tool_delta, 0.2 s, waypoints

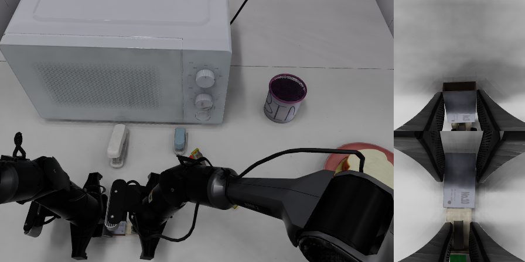R -105 688 232, -43 90 0, 1 1 100, 16. L -170 691 231, 31 95 -1, 2 0 100, 30. Camera 708, 2 83 56, 100 -2 0

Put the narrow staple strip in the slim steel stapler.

R499500501499500499499 L499502501500500500489
